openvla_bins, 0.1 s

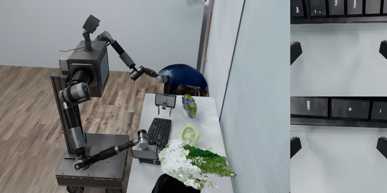R 14 414 1617, 10 72 69, 98 5 -20, 82. L 148 135 1999, -5 91 42, -96 -15 22, 82. Base. Camera 1285, 0 -83 -56

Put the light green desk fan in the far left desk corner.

127 125 126 128 128 128 255 131 113 116 119 116 127 255 128 128 128
